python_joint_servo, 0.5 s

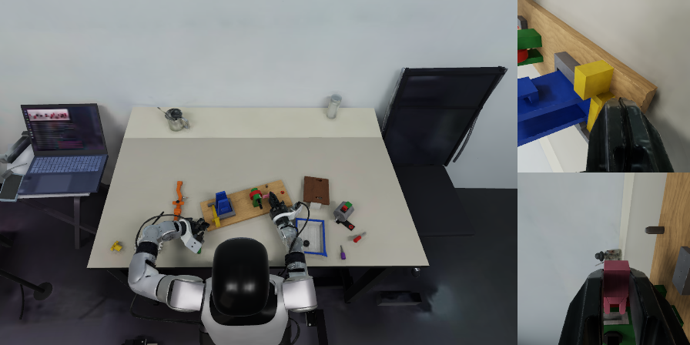R joints -27 -5 -5 29 93 20 9, 412 -91 66, 94 34 -2, -2 0 -100, 15. L joints -29 58 -22 23 44 -58 -21, 298 145 37, 40 -64 -66, -34 56 -76, 0. Camera -180 -18 1068, 57 -2 -82, 0 -100 2
right.servo_j([-0.471, -0.084, -0.087, 0.511, 1.617, 0.352, 0.156])
right.gripper.move(0.015)
left.servo_j([-0.515, 1.008, -0.380, 0.398, 0.775, -1.005, -0.373])
left.gripper.move(0.000)

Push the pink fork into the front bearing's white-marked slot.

right.servo_j([-0.471, -0.083, -0.087, 0.510, 1.617, 0.352, 0.156])
right.gripper.move(0.000)
left.servo_j([-0.524, 0.973, -0.385, 0.449, 0.850, -1.010, -0.311])
